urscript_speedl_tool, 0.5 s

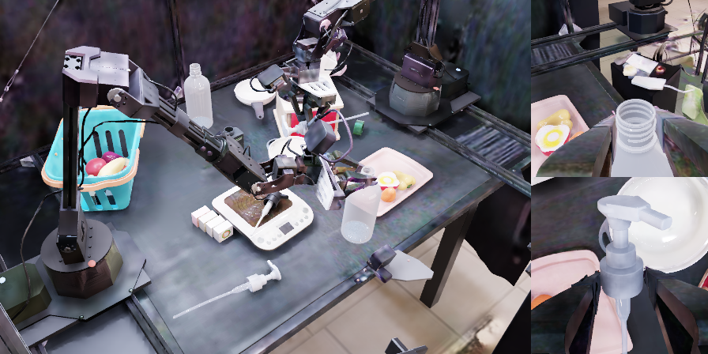R 90 631 871, -6 99 -13, -43 9 90, 28. L 195 622 698, 97 13 22, 22 0 -98, 24. Camera 786, 0 67 74, 100 0 0

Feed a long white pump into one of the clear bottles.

speedl(in_tool([0.030, -0.152, -0.178, 0.32, 1.04, -0.43]), a=5) # right
rq_move(255) # right
speedl(in_tool([-0.002, -0.002, 0.000, 0.00, -0.01, 0.00]), a=5) # left
rq_move(255) # left
